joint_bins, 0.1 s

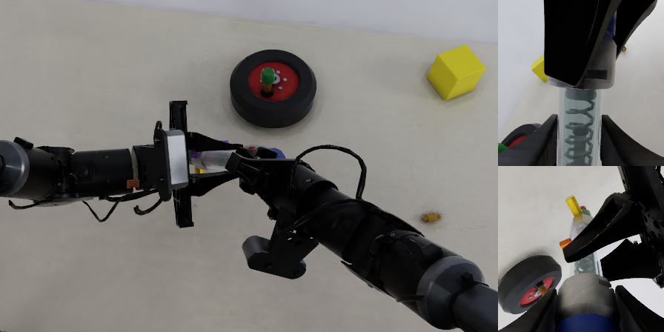R joints 38 89 -38 -33 -16 -99, 315 -28 171, 61 58 -54, -11 74 66, 44. L joints -18 111 -41 56 -59 17, 337 8 138, 37 -88 -28, -80 -15 -58, 30. Camera 10 -61 722, 48 7 -87, 14 -99 0

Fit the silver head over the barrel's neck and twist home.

131 127 126 139 136 130 0 128 128 128 128 128 128 0
